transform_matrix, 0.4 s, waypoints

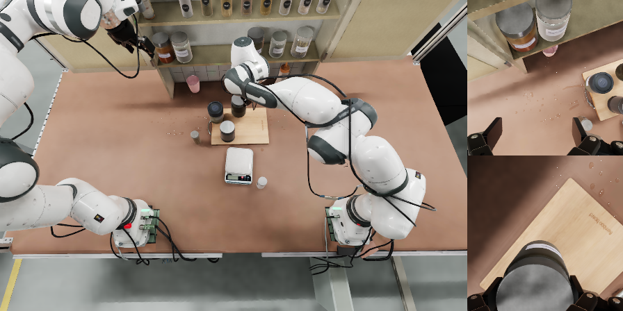R 561 -4 163, -1 1 -100, -74 -67 0, 79. L 557 375 475, 24 -9 -97, -34 -94 0, 84. Camera -92 24 1048, 36 1 -93, -1 -100 -1
right matrix: 0.671 -0.741 -0.010 0.561 -0.741 -0.671 0.006 -0.004 -0.011 0.004 -1.000 0.163; gripper: 0.079
left matrix: 0.908 -0.342 0.243 0.557 -0.330 -0.940 -0.087 0.375 0.258 -0.001 -0.966 0.475; gripper: 0.084

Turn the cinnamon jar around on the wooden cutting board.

right matrix: -0.238 -0.971 -0.008 0.560 -0.971 0.238 -0.005 -0.005 0.007 0.006 -1.000 0.169; gripper: 0.055
left matrix: 0.908 -0.342 0.243 0.557 -0.331 -0.940 -0.087 0.375 0.258 -0.001 -0.966 0.475; gripper: 0.085
